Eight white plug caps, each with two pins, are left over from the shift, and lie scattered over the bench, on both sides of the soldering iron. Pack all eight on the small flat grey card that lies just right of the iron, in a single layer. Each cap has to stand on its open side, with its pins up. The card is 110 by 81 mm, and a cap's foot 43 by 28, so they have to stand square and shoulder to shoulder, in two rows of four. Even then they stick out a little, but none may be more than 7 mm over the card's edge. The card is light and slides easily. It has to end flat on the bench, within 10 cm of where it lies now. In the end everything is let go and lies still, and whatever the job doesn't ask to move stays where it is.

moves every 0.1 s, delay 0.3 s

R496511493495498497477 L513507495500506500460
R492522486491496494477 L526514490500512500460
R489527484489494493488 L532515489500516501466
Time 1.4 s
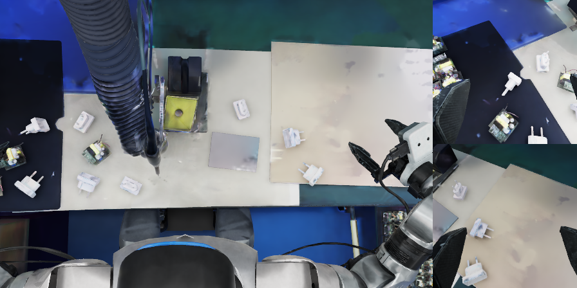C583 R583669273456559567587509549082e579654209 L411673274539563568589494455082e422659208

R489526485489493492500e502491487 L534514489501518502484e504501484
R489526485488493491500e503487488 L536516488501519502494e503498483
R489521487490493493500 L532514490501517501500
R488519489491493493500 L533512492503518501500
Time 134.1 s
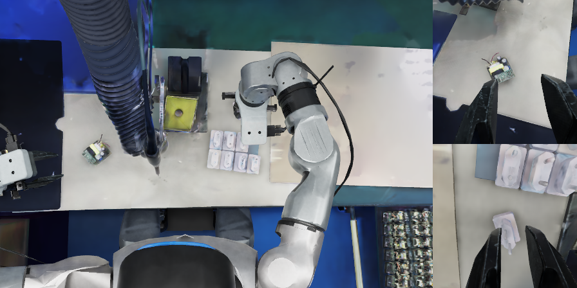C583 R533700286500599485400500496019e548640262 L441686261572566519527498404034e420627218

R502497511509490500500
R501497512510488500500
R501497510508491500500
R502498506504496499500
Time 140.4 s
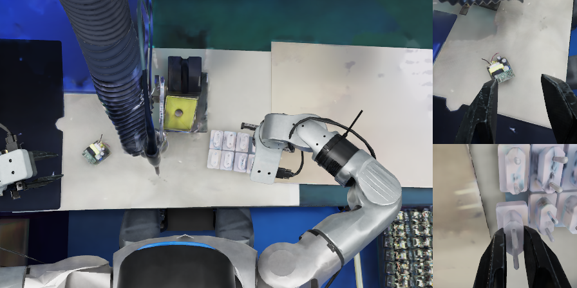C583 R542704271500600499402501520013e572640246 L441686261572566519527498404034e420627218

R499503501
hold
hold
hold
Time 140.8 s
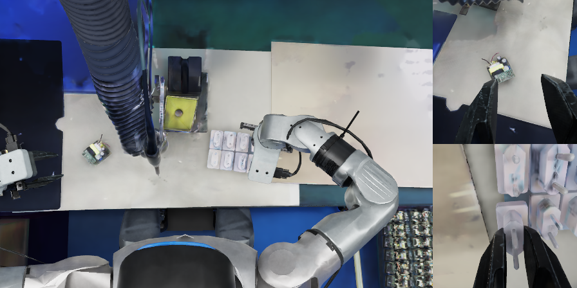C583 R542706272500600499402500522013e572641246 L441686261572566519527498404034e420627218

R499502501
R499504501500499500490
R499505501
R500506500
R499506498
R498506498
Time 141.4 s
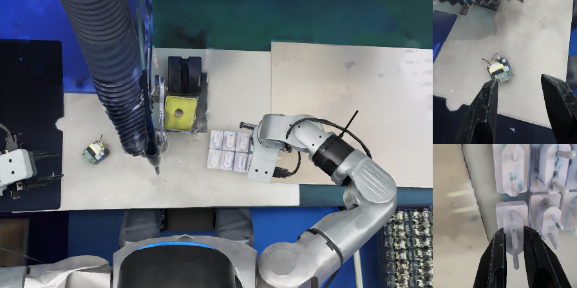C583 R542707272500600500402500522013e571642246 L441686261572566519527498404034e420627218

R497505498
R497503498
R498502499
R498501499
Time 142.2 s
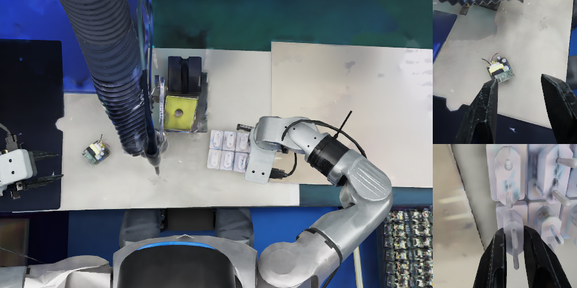C583 R541709271500600500402500522013e571644246 L441686261572566519527498404034e420627218

R500500499500500500514
R500500499500500500507
hold
hold
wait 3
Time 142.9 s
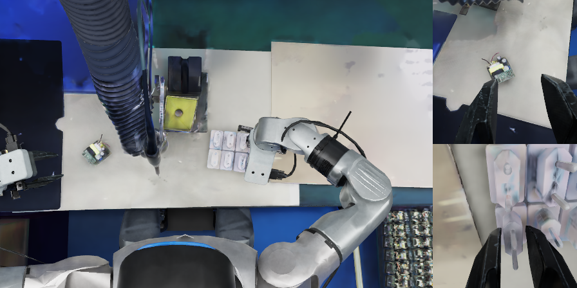C583 R541709271500600499402500521019e571644246 L441686261572566519527498404034e420627218

R500497501
R500495500
R500491500
R499487501
R498481502
R497476502
R497472501
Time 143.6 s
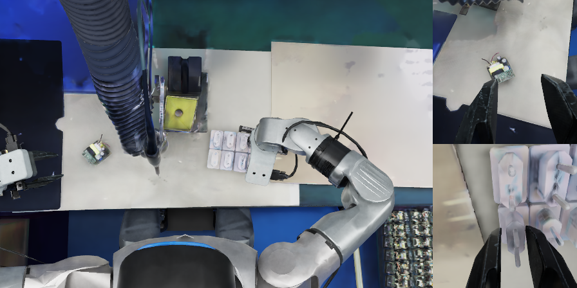C583 R541708271501600499402501522019e571643246 L441686261572566519527498404034e420627218

R497471500
R497481499
R497491499
R497497500
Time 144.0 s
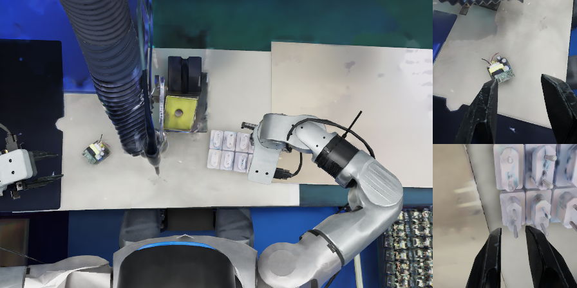C583 R542700271501600500403501522019e572639245 L441686261572566519527498404034e420627218

R498497502
R498497502
R498497502
R499498501
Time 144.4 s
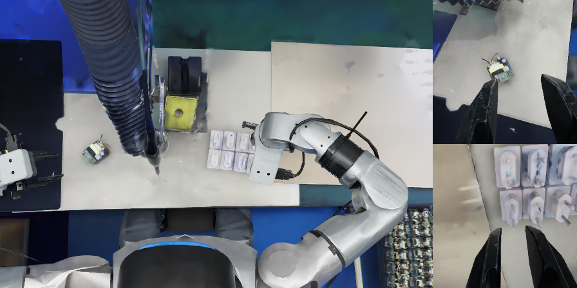C583 R541697271501600499402501522019e573637245 L441686261572566519527498404034e420627218

hold
hold
hold
R514494500500500500540 L500500500500500500540
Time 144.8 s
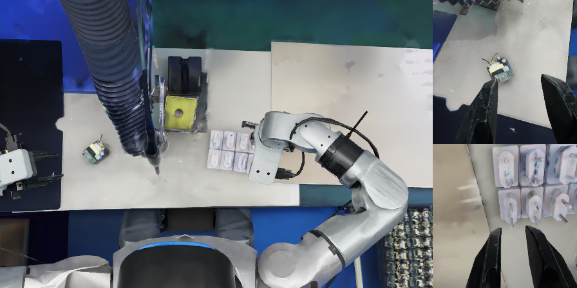C583 R541697271500600499402500522019e573637245 L441686261572566519527498404034e420627218

R528489499500500500540 L500500500500500500540
R531487498500500500540 L500500500500500500534
R530487496499499501529 L500500500500500500515
R531487496499499501516 L500500500500500500506
R531488497499500501505
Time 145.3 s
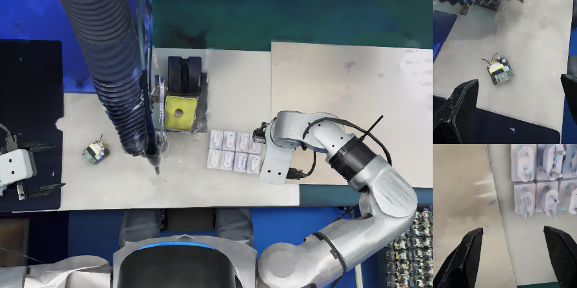C583 R547694271501600500403501523059e575634242 L441686261572566519527498404072e420627218

R519493498
R516494498
R516494498
R518494499
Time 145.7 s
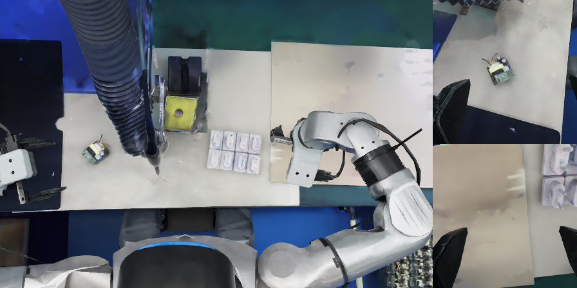C583 R558689270500600499402501522081e577629237 L441686261572566519527498404082e420627218

R515496499
R513496499
R512497499
R511497499
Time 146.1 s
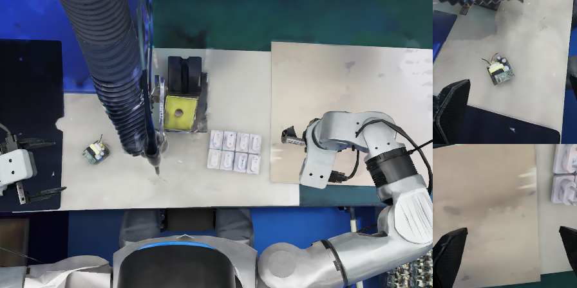C583 R563687269500600499402500522081e578628235 L441686261572566519527498404082e420627218

R511498499
R511497499
R509498500
R507499500
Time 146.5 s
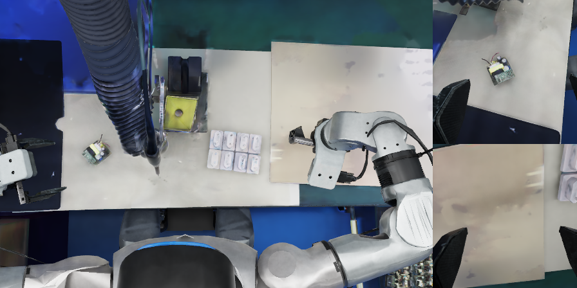C583 R566686269499600499402500521081e578627235 L441686261572566519527498404082e420627218

R504500500
R503501499
R503501499
R503501499
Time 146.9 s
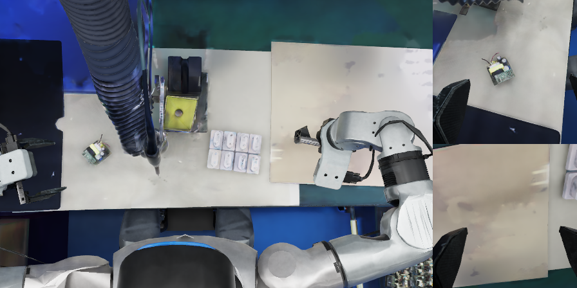C583 R568685269500600499402500522081e578627234 L441686261572566519527498404082e420627218

R502501499
R502501499
R501501499
hold
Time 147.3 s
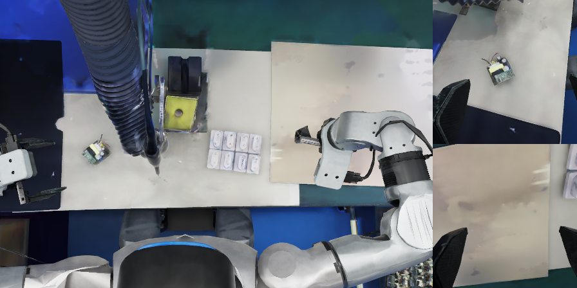C583 R568685269500600499402500522081e578627234 L441686261572566519527498404082e420627218

hold
hold
hold
hold
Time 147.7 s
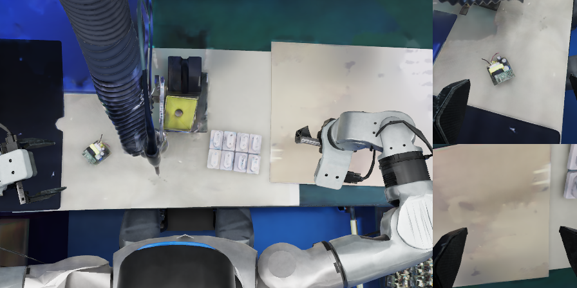C583 R568685269500600499402500522081e578627234 L441686261572566519527498404082e420627218

hold
hold
hold
hold
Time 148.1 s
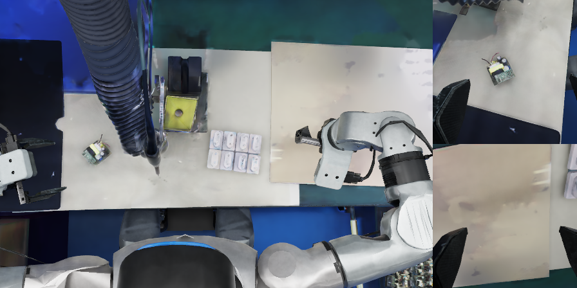C583 R568685269500600499402500522081e578627234 L441686261572566519527498404082e420627218

hold
hold
hold
hold
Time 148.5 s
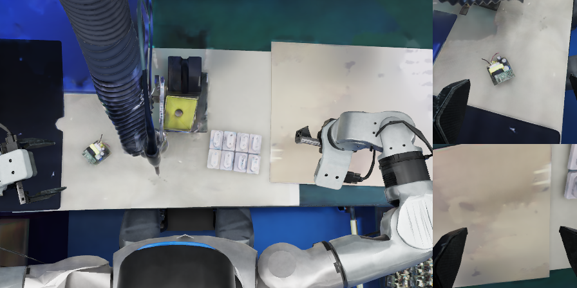C583 R568685269500600499402500522081e578627234 L441686261572566519527498404082e420627218

done
